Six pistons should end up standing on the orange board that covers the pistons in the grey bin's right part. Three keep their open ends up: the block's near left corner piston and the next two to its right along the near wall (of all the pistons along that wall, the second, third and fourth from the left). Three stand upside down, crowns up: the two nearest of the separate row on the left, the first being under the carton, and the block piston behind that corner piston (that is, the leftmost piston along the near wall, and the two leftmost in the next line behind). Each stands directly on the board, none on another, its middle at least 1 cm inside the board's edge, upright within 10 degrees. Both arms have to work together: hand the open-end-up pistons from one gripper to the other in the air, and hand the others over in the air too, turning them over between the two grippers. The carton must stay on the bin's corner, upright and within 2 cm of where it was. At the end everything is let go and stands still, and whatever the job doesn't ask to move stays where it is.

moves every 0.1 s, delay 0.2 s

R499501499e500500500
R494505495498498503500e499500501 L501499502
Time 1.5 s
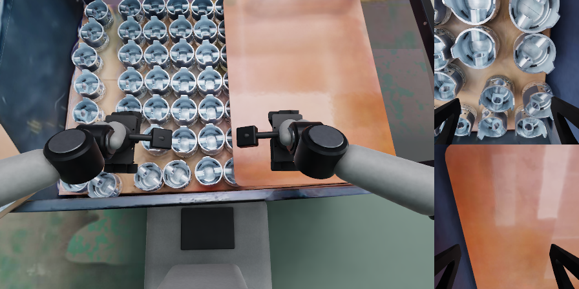C577 R544652283501600501498500600089e599565231 L455652281501600502499502400089e399565228

R490509492496496505500e498499502 L501499502
R485513488493495508500e497499503
R480514488493495510500e496498505
R476514487494495512500e496498506
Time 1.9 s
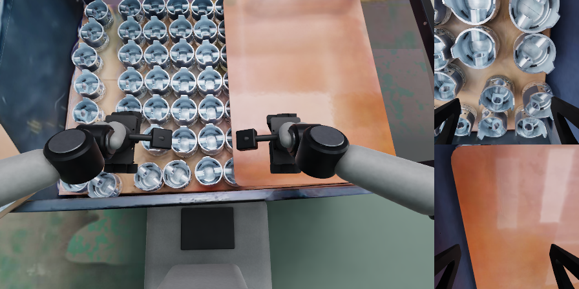C577 R541657279494600494495506600089e598564231 L455652281501600502499502400089e399565228

R473513485493496515500e495497505
R472510487494497517500e495495506
R472507490495500518500e494495506
R472503494496502519500e494494506
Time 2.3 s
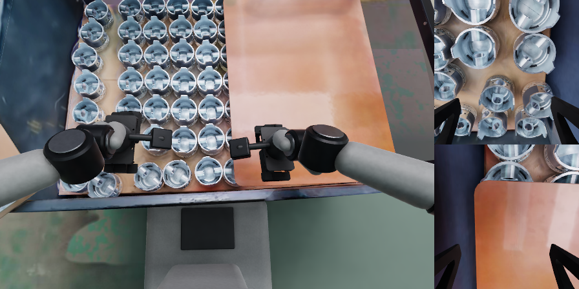C577 R531663273473595484489513598089e596563233 L455652281501600502499502400089e399565228

R474499501498505519500e493494507
R477495508499508519500e493493506
R481491515501510519500e493493506
R487487523504512518500e493492506
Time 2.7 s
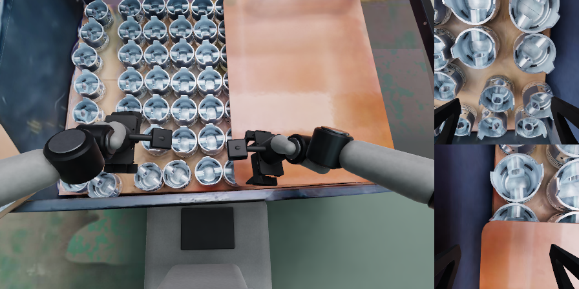C577 R522663274446583485495514599089e594560235 L455652281501600502499502400089e399565228

R493485528505514516500e493492505
R498483533506515514500e493492505
R503482535507514513500e493493505
R507482535508513511500e494494504
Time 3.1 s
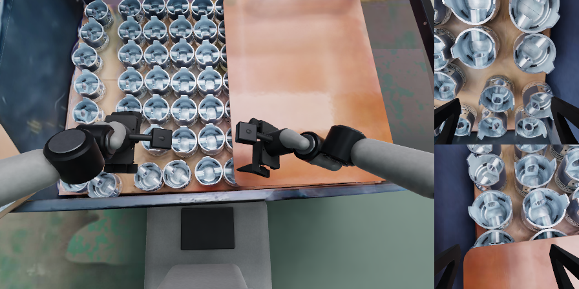C577 R520658284430571501511509599089e592558236 L455652281501600502499502400089e399565228

R509483533508512508500e495494503
R508484527507510507500e495495503
R507487519505507505500e496496502
R503492511503504503500e498498501
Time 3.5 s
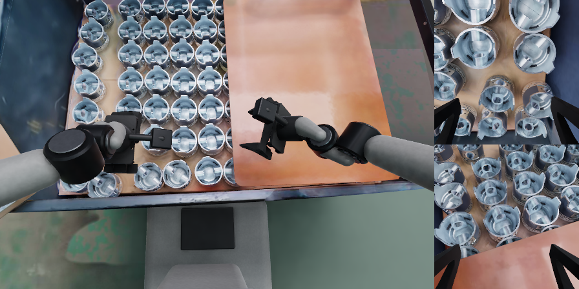C577 R525651298423560523530501596089e590556237 L455652281501600502499502400089e399565228

R498496505e499499501
R497499501
R497499500
R497499499
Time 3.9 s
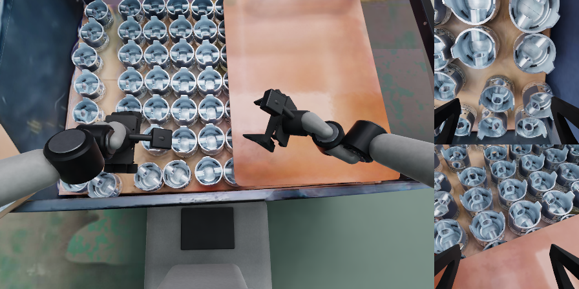C577 R526650300423558526532499595089e589555237 L455652281501600502499502400089e399565228

R497499499
R497499499
R498499499
hold
hold
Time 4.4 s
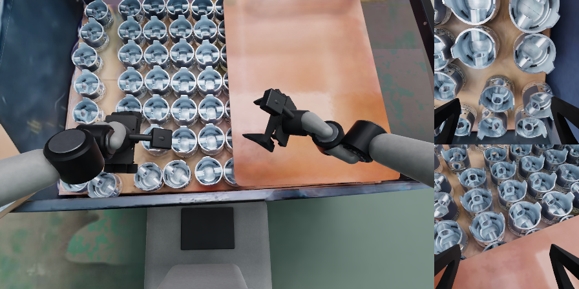C577 R525650300423558526532499595089e589555237 L455652281501600502499502400089e399565228

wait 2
L501501499e500500501
L506503497498501498500e502499503
L513506496497502496500e504498506
L520508496497503494500e506498509
L525510493496503492500e508497511
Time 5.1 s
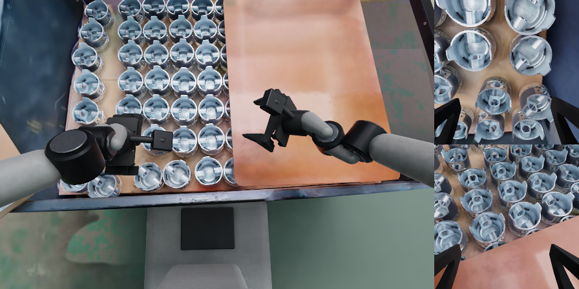C577 R525650300423558527532499595089e589555237 L456653280503600499498499400089e399565229

L528510491496502490500e510495513
L529509492496501490500e512493514
L529508494496500490500e514491516
L527506497497498491500e516490517
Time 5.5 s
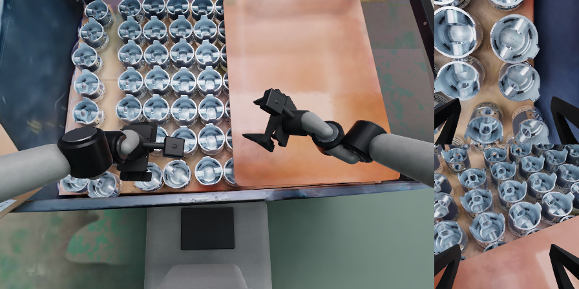C577 R525650300423558527532499595089e589555237 L467659274516598491496492400089e403563233

L523505501498496492500e517488516
L520504506499494493500e518486515
L515503511501491495500e519485514
L510500516503490496500e519484512
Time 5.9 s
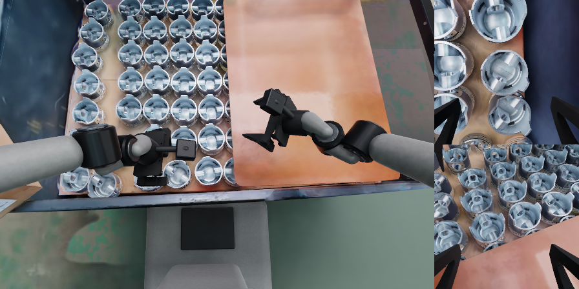C577 R525650300423558527532499595089e589555237 L476663273530595488504486401089e410558240

L505499520504490497500e518484510
L500498524505489499500e518485508
L498497525506490500500e516487507
L498497523506491500500e514489505
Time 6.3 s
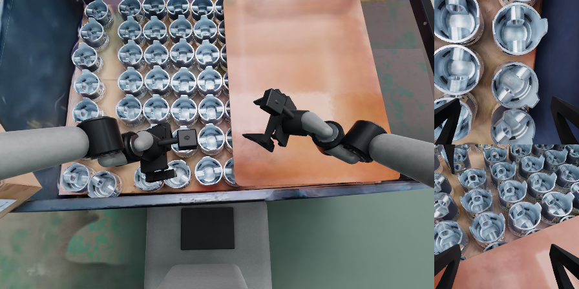C577 R525650300423558527532499595089e589555237 L477664280534594497520490402089e416552244

L497497519505493500500e511491504
L499497512503496500500e507494502
L501497507e503497501
L502498503
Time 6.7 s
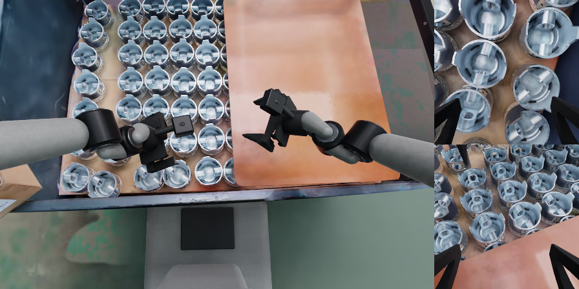C577 R525650300423558527532499595089e589555237 L475663286533594505528495404089e420550245

L501499502
L501499502
L501499502
L501499502
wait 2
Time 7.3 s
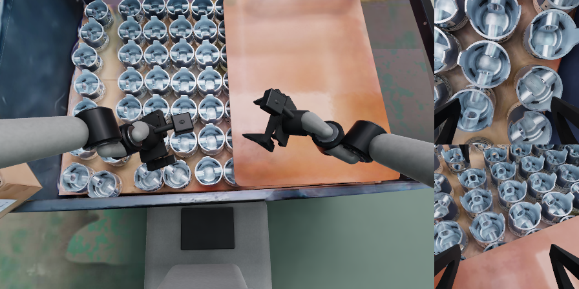C577 R525650300423558527532499595089e589555237 L475663286533594505528495404089e420549246

L501504497500500500460
L501508495500500500460
L501518488500501500460
L501526482499501500473
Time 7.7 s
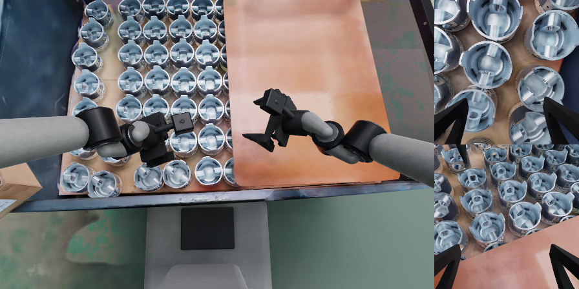C577 R525650300423558527532499595089e589555237 L475663286533594506528496404053e420550246

L500530482498500500488
L501528488
L501521494
L501514495e495516502
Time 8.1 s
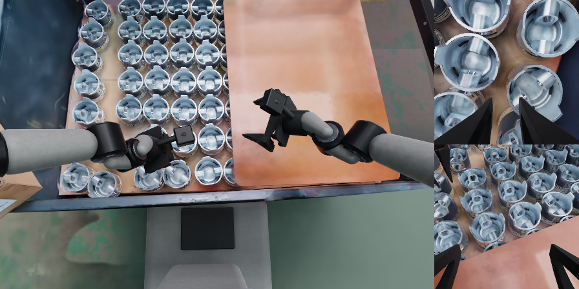C577 R525650300423558527532499595089e589555237 L475675280533594505529495404025e420557249

L501506499e495510500
L500502500
L498501500
L497500500
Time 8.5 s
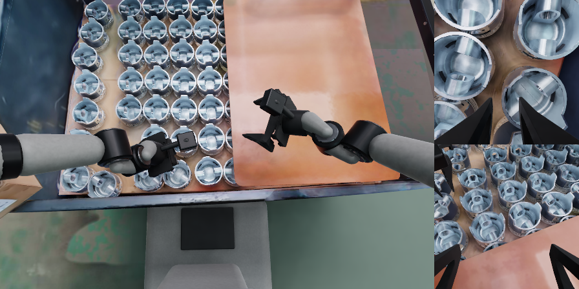C577 R525650300423558527532499595089e589555237 L476678279534594505528495404025e419561250

L498500500
L498500500
hold
hold
hold
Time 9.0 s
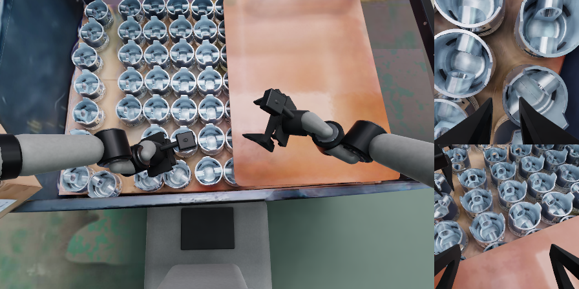C577 R525650300423558527532499595089e589555237 L476678279533594505528495404025e419561250

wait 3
L500505500501502500500
L500510499501503499500
L500515499
L501517498
L503517497
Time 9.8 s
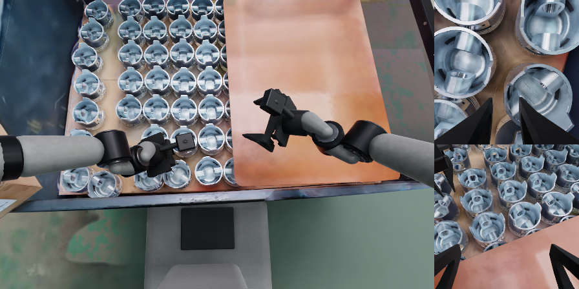C577 R525650300423558527532499595089e589555237 L475681280533594505527496404025e419564251

L503516498
L503514499
L503512498
R497500501 L504507499500500500475
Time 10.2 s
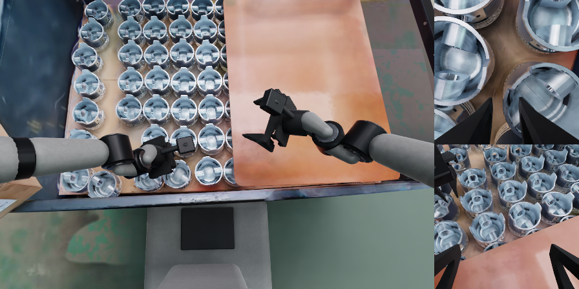C577 R525650300423558527532499595089e589555238 L475687279533594505527496404025e420567252

R494499502501500501500 L503503500500500500475
R486498503501500503500 L502494501500501499489e496498497
R481498504502501505500 L502487501500501499490e495492495
R476497504502500506500 L502470501500500499490
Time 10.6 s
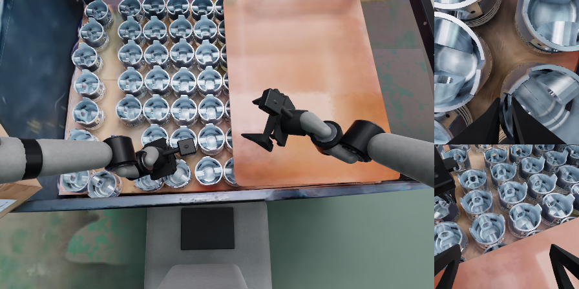C577 R523649301422556528532498595089e589556239 L475688279533594505526496404011e419567251

R474497503501500507500 L501456503
R474496504502500507500 L500449508500499500490
R474497504502500506500 L497450510500497500490
R475498503501500506500 L498455526501491500490
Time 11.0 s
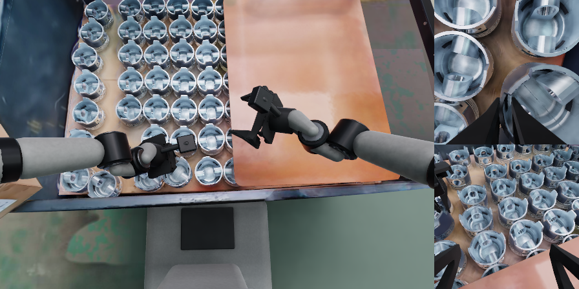C577 R513648303417548529533498595089e587559243 L475672279533594505527496404011e418558248

R475497503502500506500 L500460542502485500490
R476497504502500506500 L500466554502480500490
R476497504502499506500 L497471558502477500490
R476497504502499506500 L498474559502478500490
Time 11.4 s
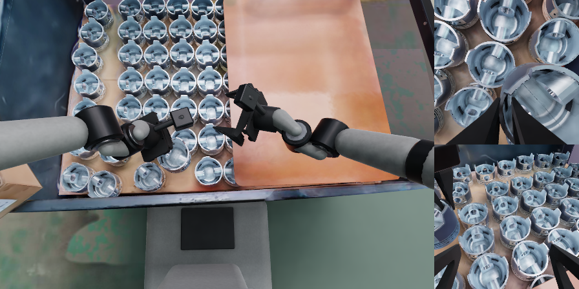C577 R505647304414541530532499595089e585563246 L475658293531594512545496411011e418552246

R479498505502500505500 L503476554501479500490
R485499503501501504500 L504483538501485500490
R490500502 L505489525501491499490
R496501502 L504496509500496499490
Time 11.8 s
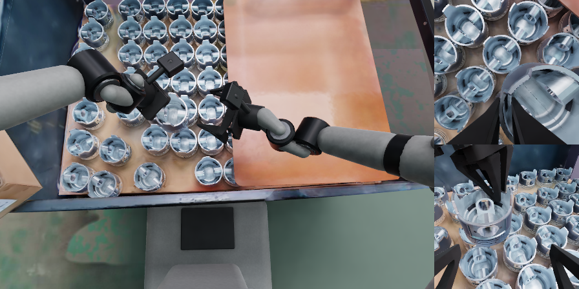C577 R496645305411534530532499595089e583567250 L472649316524594523570500429011e422552250

R499500502 L504497505
R501501502 L504497502
R501501502 L504497502
R501501502 L504497502
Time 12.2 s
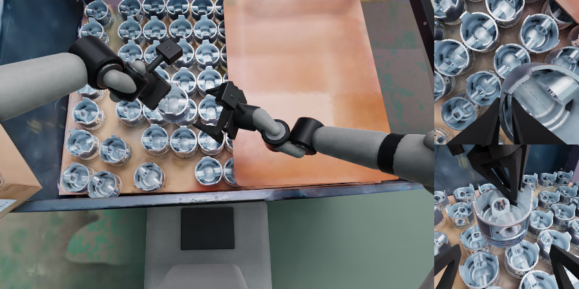C577 R495645305411533531532499595089e582568250 L472649317524594524572499431011e423552251

R501501502 L504497502
L503497502
L502497502
L502498501
L501499501
hold
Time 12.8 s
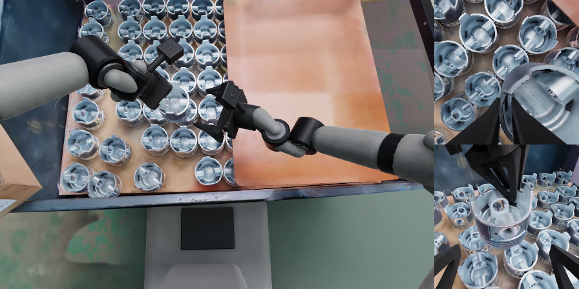C577 R495645306411533531532499595089e582568251 L473648317524594524572499431011e423552251

hold
R486505502
R472510504501500500500
R464511504
R466512505
R473511507
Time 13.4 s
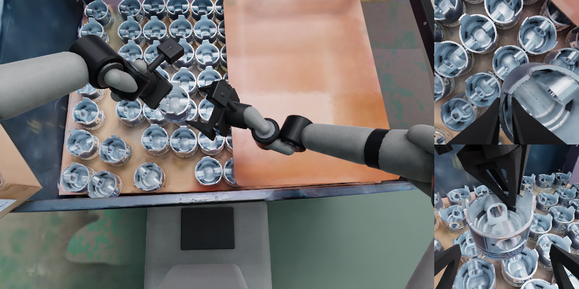C577 R485648308411533532533498594089e577573255 L473648317524594524572499431011e423552251

R477509505
R483507503
R487506503
R494504501500499500479
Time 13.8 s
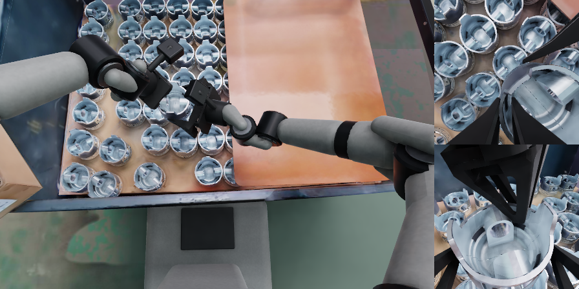C577 R477651311411533532533498594089e572577259 L473648317524594524572499431011e423552251

R498502500500499500479
R500501499500500500489
R500501500500500499488
R500501499500500499488
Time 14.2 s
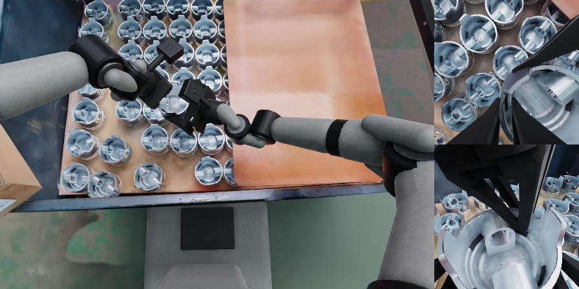C577 R476652311411532531533498595081e571579260 L473648317524594524572499431011e423552251

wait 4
L501500499500500500515
L501500500500500500515
L500500500500500500512
R499495501 L499503497
R499494502 L498504496
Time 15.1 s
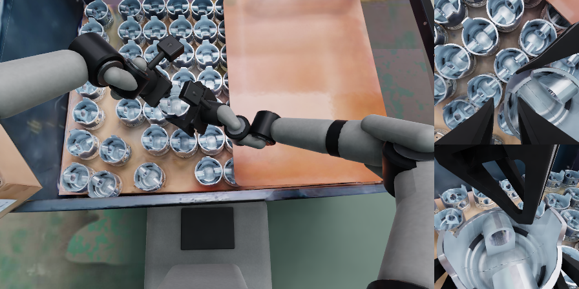C577 R477654310412535531533499594081e571579260 L473647318524594525572500431023e423552251

R499495502 L498503497
R499496502 L498503498
R499497502 L498497498
R500498501 L499490498
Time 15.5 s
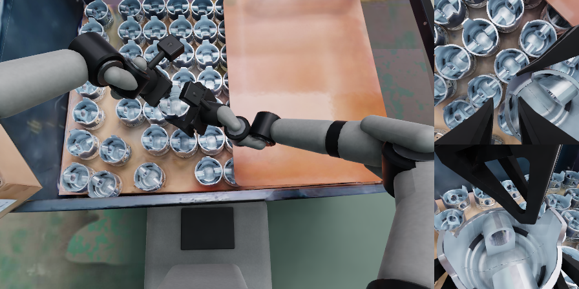C577 R476653311411534531533498594081e571579260 L473647318524594525572500431023e423551251

L499476498
L496464499
R505501505500501500490 L494468495499505502500
R511503510499502500490 L493478490499509503500
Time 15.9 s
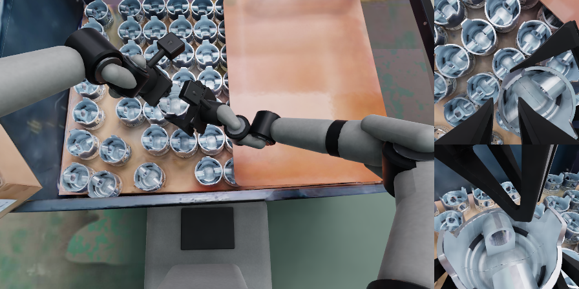C577 R476653311411534532533498594081e571579260 L473638317524594524571499430023e423547248

R525507523499506500490 L489498481498515505500
R539513533498511500490 L485512474497518507500
R547516538498512499490 L484519471497519508500
R547516538498512499490 L487517473498521507500
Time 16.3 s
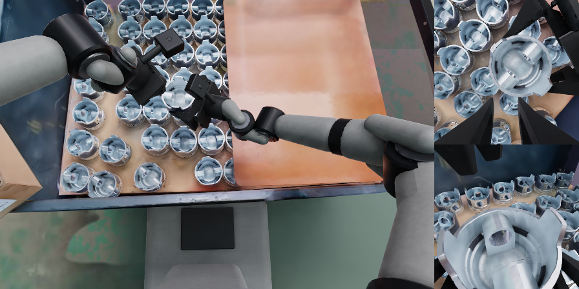C577 R484654319414533538540498592081e572580259 L471637310522596516556501417023e422542244

R546514538498512500490 L488517475498521506500
R545515538498512500490 L486520474498520506500
R546516537497511500490 L486527472497520507500
R545516536497511500490 L487532472497521507500
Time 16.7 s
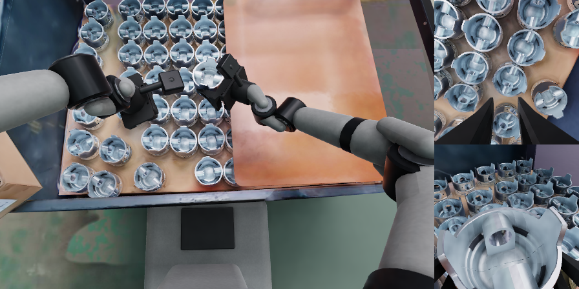C577 R505660339422535553556499583081e574584258 L465647297516599506525502403024e421542242

R542517535497511500490 L489536473497521507500
R537519533497510500490 L492539470497521507500
R526524523497507500490 L492540470496521506500
R516528513498505500490 L492539472497520506500
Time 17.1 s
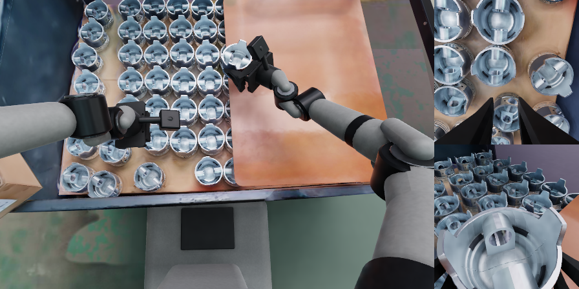C577 R523665355432536564568500573081e571590259 L459662285506600499495499400024e422545244

R503528502 L494534481498515504500
R494524496 L497530489499510503500
R493514497 L498521497500504502500e494520506
R495507499 L500514498e491517502
